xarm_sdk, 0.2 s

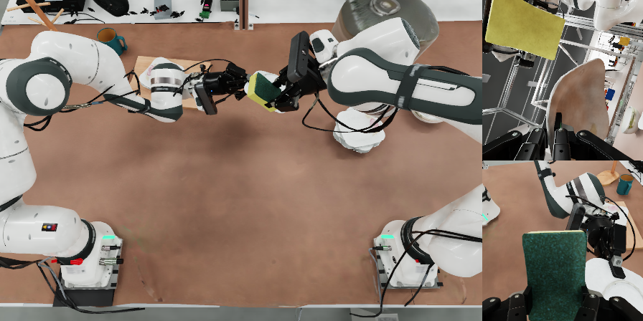R 355 -65 362, 10 69 -72, 99 -16 -1, 54. L 462 -33 285, -17 -93 33, -33 -26 -91, 9. Camera -92 7 1032, 36 1 -93, 0 -100 -1
right.set_servo_cartesian([354.7, -64.9, 362.1, -179.2, -43.9, 80.4])
right.set_gripper_position(516)
left.set_servo_cartesian([462.0, -32.8, 285.0, -70.0, -15.1, 164.2])
left.set_gripper_position(87)

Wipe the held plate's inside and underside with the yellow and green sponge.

right.set_servo_cartesian([361.5, -60.1, 353.9, -179.8, -44.9, 80.6])
right.set_gripper_position(130)
left.set_servo_cartesian([466.6, -33.1, 290.6, -67.0, -17.5, 163.6])
left.set_gripper_position(2)
